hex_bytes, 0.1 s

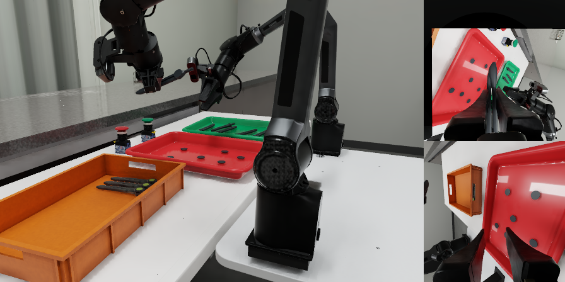R -21 147 948, -38 63 -68, 14 76 63, 27. L -126 74 742, 4 69 72, -15 -71 69, 12. Camera 293, 0 27 96, 100 0 0

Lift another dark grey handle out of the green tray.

7E78B07D278C7D2747B908267A080786582E866FFF
